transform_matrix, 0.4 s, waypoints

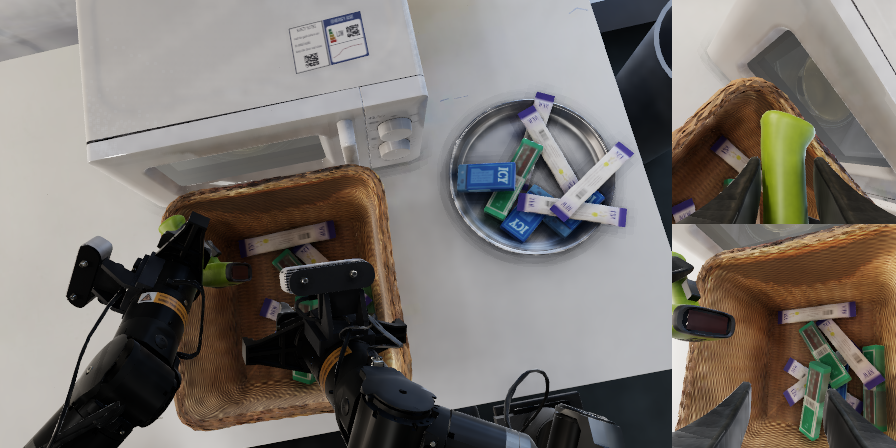R 205 -19 274, 48 33 -81, -3 -92 -39, 45. L 309 116 256, 67 -3 -74, 57 -62 54, 31. Camera 158 -104 889, 22 6 -97, -16 -98 -10
right matrix: 0.874 -0.026 0.485 0.205 -0.212 -0.919 0.333 -0.019 0.436 -0.394 -0.809 0.274; gripper: 0.045
left matrix: 0.473 0.568 0.674 0.309 0.784 -0.621 -0.027 0.116 0.403 0.541 -0.738 0.256; gripper: 0.031

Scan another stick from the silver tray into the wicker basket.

right matrix: 0.843 -0.364 0.397 0.259 -0.442 -0.889 0.122 -0.158 0.308 -0.278 -0.910 0.224; gripper: 0.059
left matrix: 0.473 0.568 0.674 0.309 0.784 -0.620 -0.027 0.116 0.402 0.541 -0.739 0.257; gripper: 0.000
